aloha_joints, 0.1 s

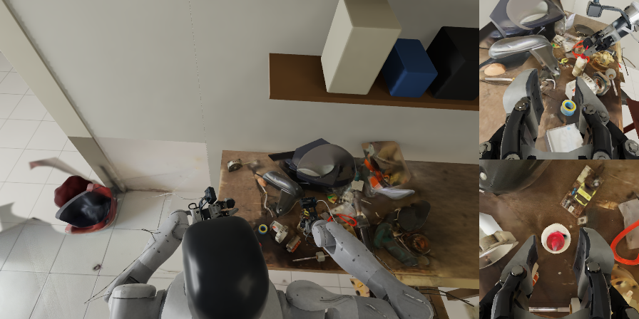R joints -49 11 27 -127 -1 22 35, 384 -373 113, 58 6 -81, 14 -99 2, 40. L joints 78 -67 -56 -99 42 -35 -14, 410 -45 206, 30 -95 4, -93 -29 25, 35. Camera -89 -23 1294, 56 -3 -83, -2 -100 3
[1.359, -1.177, -0.979, -1.732, 0.730, -0.617, -0.242, 0.28, -0.849, 0.192, 0.476, -2.224, -0.022, 0.391, 0.611, 0.31]

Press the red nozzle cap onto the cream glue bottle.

[1.359, -1.177, -0.979, -1.732, 0.730, -0.617, -0.242, 0.29, -0.816, 0.257, 0.505, -2.273, 0.023, 0.379, 0.647, 0.32]
